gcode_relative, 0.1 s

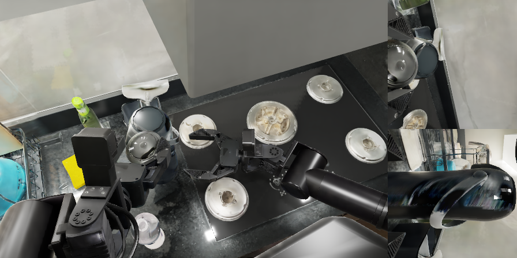R 451 -28 131, 47 87 -12, 88 -47 0, 102. L 415 61 345, 74 -41 -53, -43 -90 9, 78. Camera 143 56 861, 44 -17 -88, -37 -93 0

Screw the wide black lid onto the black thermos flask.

T1 G91 G1 X-0.3 Y-0.3 Z-0.4 A0.2 B0.1 C-0.1 S102.9
T2 G91 G1 X3.1 Y0.7 Z-2.2 A1.1 B0.3 C1.1 S37.1
